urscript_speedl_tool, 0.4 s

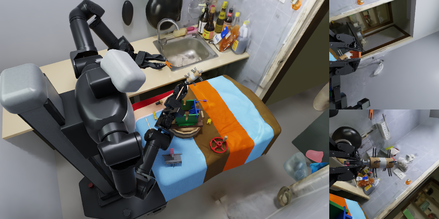R 107 865 773, 47 -21 86, 74 62 -25, 11. L -2 731 808, 90 -21 -39, -29 40 -87, 17. Camera 1146, 0 82 57, 100 0 0

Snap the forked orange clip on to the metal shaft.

speedl(in_tool([-0.005, 0.012, 0.018, -0.16, 0.09, -0.02]), a=5) # right
rq_move(255) # right
speedl(in_tool([-0.089, -0.054, 0.214, 0.62, 0.04, -0.70]), a=5) # left
rq_move(255) # left
